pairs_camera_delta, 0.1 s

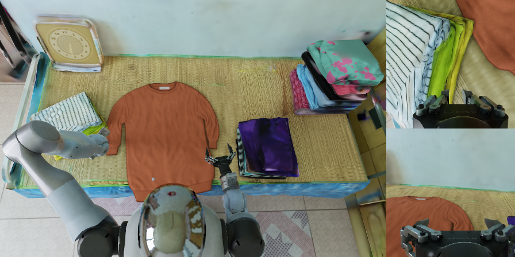R 115 78 1233, -20 -76 62, 98 -16 12, 103. L -563 74 1324, -52 1 85, 63 67 38, 26. Camera 1318, 6 -40 -91

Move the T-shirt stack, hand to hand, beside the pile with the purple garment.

L: position x=-4 y=+0 z=+5 rotation rx=-0.2 ry=-0.1 rz=+0.1 grip=+1
